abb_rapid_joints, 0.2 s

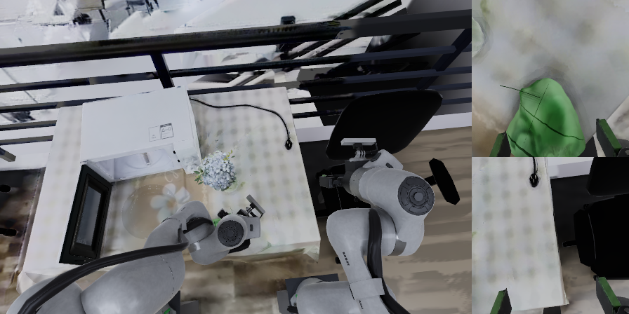R joints -3 -64 -8 -161 -4 125 -6, 343 -367 390, 46 1 -89, 1 -100 0, 87. L joints 5 -7 -59 -156 18 162 -21, 289 -35 119, 27 -4 -96, -72 -67 -18, 88. Camera 68 -40 1167, 44 -2 -90, -9 -100 -2
T_ROB_R: MoveAbsJ [-2.7,-63.6,-8.3,-161.3,-4.1,125.3,-5.8], vmax, fine, tool0;
T_ROB_R: g_MoveTo 87.2;
T_ROB_L: MoveAbsJ [5.4,-7.2,-58.6,-155.7,18.2,162.4,-21.2], vmax, fine, tool0;
T_ROB_L: g_MoveTo 87.6;

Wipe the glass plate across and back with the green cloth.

T_ROB_L: MoveAbsJ [14.2,1.9,-62.0,-152.5,40.2,162.1,-36.6], vmax, fine, tool0;
